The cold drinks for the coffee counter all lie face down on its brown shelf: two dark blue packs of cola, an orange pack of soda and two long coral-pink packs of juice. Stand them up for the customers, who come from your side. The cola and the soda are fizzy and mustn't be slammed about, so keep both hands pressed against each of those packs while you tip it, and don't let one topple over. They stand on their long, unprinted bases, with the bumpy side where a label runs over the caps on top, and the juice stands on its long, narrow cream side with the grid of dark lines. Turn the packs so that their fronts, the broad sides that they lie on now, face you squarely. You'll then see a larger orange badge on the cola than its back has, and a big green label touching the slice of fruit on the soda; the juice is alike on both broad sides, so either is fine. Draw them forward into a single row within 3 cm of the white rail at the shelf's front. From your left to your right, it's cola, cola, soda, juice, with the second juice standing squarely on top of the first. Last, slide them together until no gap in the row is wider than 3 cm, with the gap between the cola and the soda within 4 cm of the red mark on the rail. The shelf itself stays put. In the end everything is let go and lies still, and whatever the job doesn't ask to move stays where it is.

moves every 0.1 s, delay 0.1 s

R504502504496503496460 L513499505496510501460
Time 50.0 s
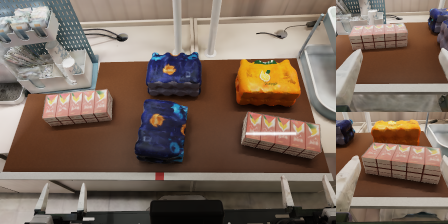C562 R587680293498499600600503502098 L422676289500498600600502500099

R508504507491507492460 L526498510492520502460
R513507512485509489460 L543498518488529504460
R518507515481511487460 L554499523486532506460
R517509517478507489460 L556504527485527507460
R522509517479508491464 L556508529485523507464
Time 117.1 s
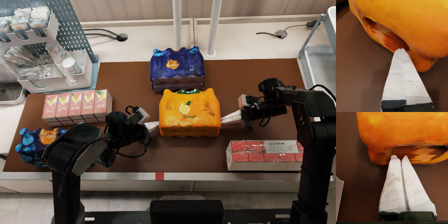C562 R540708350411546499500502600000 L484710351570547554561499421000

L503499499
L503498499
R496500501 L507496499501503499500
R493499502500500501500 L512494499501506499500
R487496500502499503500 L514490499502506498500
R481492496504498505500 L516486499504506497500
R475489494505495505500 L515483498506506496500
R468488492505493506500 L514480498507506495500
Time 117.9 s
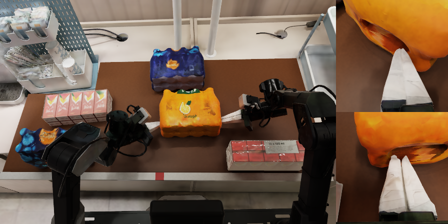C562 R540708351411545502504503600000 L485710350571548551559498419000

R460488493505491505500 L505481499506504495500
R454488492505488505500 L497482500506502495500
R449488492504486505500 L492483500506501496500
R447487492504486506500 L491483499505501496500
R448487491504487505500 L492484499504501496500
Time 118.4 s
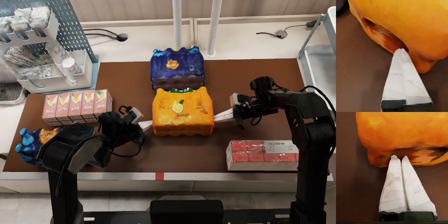C562 R532708353411545500500501600000 L477710352568547557564499423000

R449487490504487505500 L493484499505501496500
R456491490503489504500 L499488496503503497500
R462495489503490504500 L504493493501505497500
R478498493502494502500 L502495497501502498500
R491501498501497500500 L495498501501498500500
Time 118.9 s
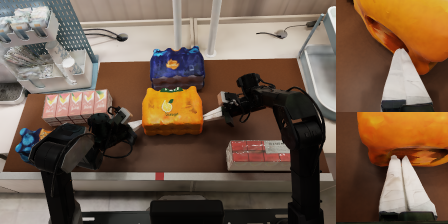C562 R524708353411546495495501600000 L468710353564547561569499428000

R499499497501499500500 L491496502501497500500
R506498497500501500500 L486494503500495500500
R503499510501506500500 L489496515499501502500
R501501524500511500500 L492501527498507504500
R499503533503513500500 L494502538498509504500
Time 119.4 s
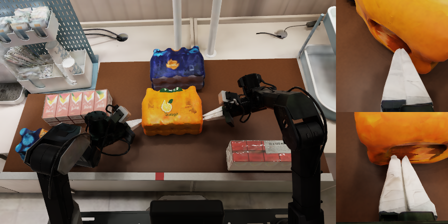C562 R524708355411546499501503600000 L467708354566548558566500425000

R498504534503514500500 L495504539497509504500
R497505532502513499500 L496504538497509504500
R497505530502512499500 L498503536497510504500
R497503518501506500500 L497502523498505502500
R498501506 L495501511
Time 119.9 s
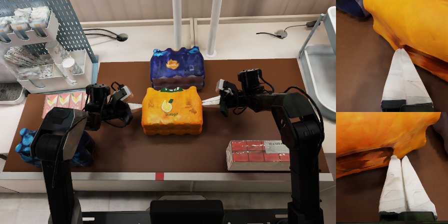C562 R524710371414546520524501597000 L468709370573554542550500413000

R499500502 L493504502
L492505500498497501500
L492505500498497502500
L492505501499498502500
L493504501
L495503501
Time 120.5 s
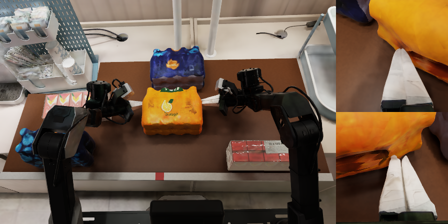C562 R524710372414546521524501597000 L468709371574554541549500413000

L497502501
L497501501
L498501501
L499500501
hold
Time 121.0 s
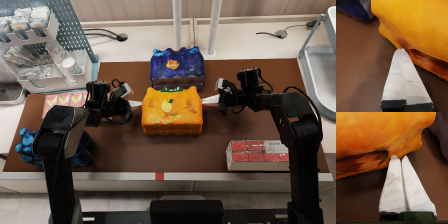C562 R524710372414546521524501597000 L468710372573554542550500413000

hold
R493500499501501500500 L513499499500503499500
R485499497501501501500 L526498497500507498500
R479496491502499502500 L531497494501509497500
R474493485502497503500 L534495489501512496500
R469486483504495505500 L539489486503514494500
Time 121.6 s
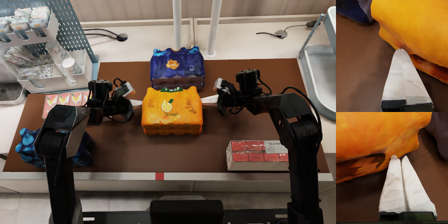C562 R523710373415546526530501595000 L469710373573555541549500413000

R464480482506492506500 L543483485505516492500
R464472482507490506500 L542474484507516491500
R464462481509489506500 L541467482508516490500
R464455478510488507500 L540460478509516490500
R464448476510487508500 L540453475509516489500
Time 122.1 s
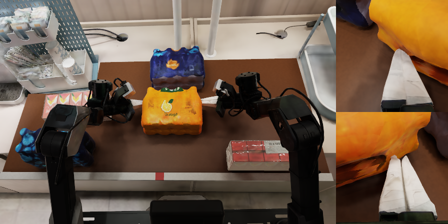C562 R523709372417546531535501594000 L470709373575552540547501411000

R465447473509486508500 L539452472508516489500
R466448470509486507500 L538453470508516490500
R467449466509485507500 L536454467508516491500
R468451464509485507500 L534456465507516491500
R469455462507485507500 L533459462506516492500
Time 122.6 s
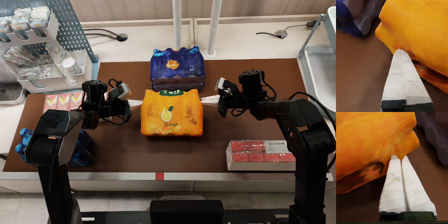C562 R523699367416545530533499594000 L470699366579547540544502410000

R470458460507485506500 L531462460506516493500
R472462457506485506500 L529466458505516493500
R474466456505485506500 L528470457504515494500
R475471455505486505500 L526475456503515495500
R477476455504486505500 L525479456502515495500
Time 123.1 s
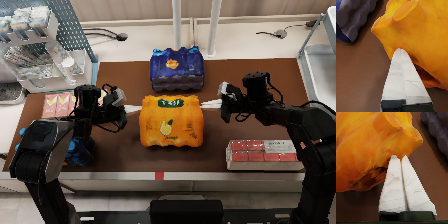C562 R522690355414543526527497596000 L470691355582544537540503408000

R479482456503486504500 L523484456501514495500
R481486458502487504500 L521488457500513496500
R484492460501489503500 L519493459500512497500
R487496463501490502500 L517497461499512497500
R489500467500491501500 L515501465499511497500
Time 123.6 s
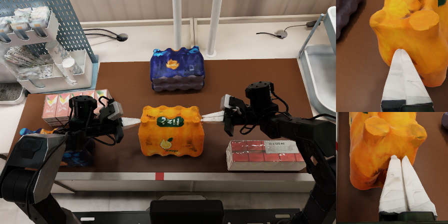C562 R521687341412543519519498598000 L470688341584544532534503406000

R491503471500492501500 L513502468498509498500
R492504475500494500500 L512502472498508498500
R494504479500495500500 L511502475498508499500
R500507489499498498500 L506503485498504500500
R506510497497502497500 L501505494498500501500
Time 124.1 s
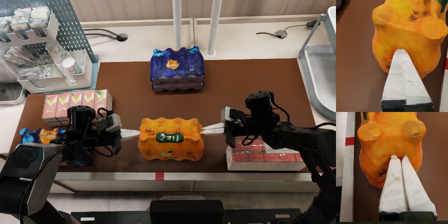C562 R520688332411543513513498599000 L470690332585545528530502405000

R512508499497504497500 L495503497499499500500
R518507500497505497500 L489501498498497500500
R519491498499504499500 L485490497498496500500
R519477498501504500500 L485478495499496500500
R516468496502503500500 L488468495501497499500
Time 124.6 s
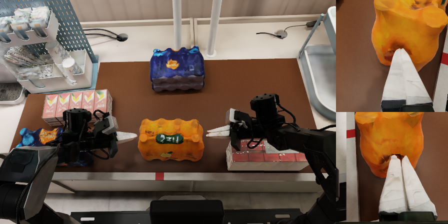C562 R526689330413547515518502598000 L466690330583547529534498406000

R514466497502502501500 L489465496
R508477499 L494478498
R504490501 L498490501
R502498500 L501498500
hold
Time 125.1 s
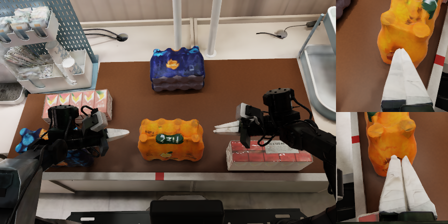C562 R530679329413546517520501598000 L462680329583546532536500407000

hold
hold
hold
hold
hold
